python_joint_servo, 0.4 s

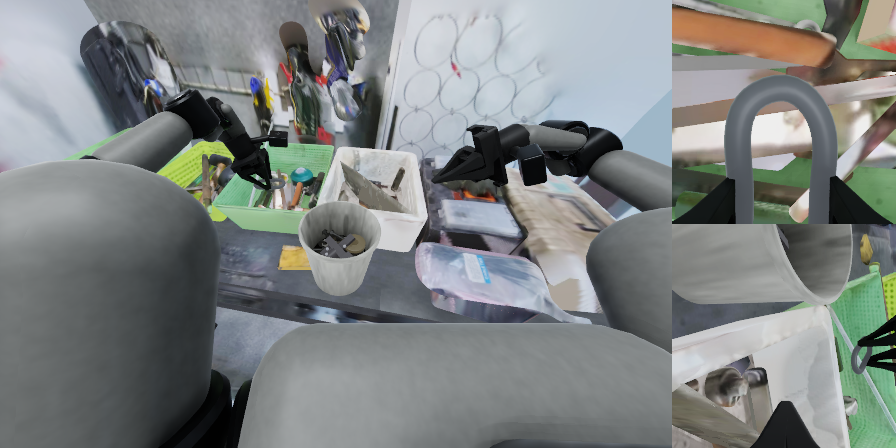R joints -14 75 -1 -121 34 -60 -75, 390 -127 203, -14 87 -47, 27 49 83, 0. L joints -37 59 -19 -111 -4 34 -92, 539 243 94, 3 -33 -94, -99 -12 1, 33. Torso joints 708. Base. Camera 62 59 424, 70 0 -72, 0 -100 0
right.servo_j([-0.246, 1.312, -0.022, -2.117, 0.586, -1.048, -1.305])
right.gripper.move(0.000)
left.servo_j([-0.651, 1.027, -0.335, -1.932, -0.078, 0.595, -1.607])
left.gripper.move(0.033)
torso.move(0.708)
base.move(0.000, 0.000, 0.000)

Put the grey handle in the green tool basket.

left.servo_j([-0.682, 0.907, -0.498, -1.823, -0.105, 0.585, -1.485])
left.gripper.move(0.000)
